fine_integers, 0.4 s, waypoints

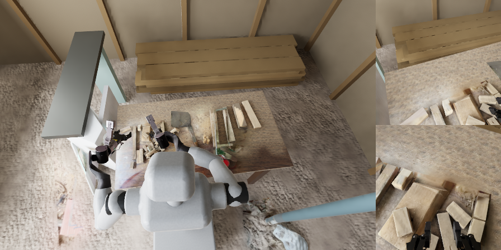R 517 152 66, 65 30 -70, 43 -90 1, 32. L 466 327 168, 79 -23 -57, -28 -96 0, 71. Camera -127 -40 1279, 49 -3 -87, -8 -100 -1
51736,15238,6567,-26897,-6162,-11300,3213,46623,32696,16788,26475,-3871,13818,7060

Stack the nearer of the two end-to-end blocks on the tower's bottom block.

52328,9976,4567,-28617,-1371,-11867,3132,46623,32697,16788,26475,-3871,13818,7060
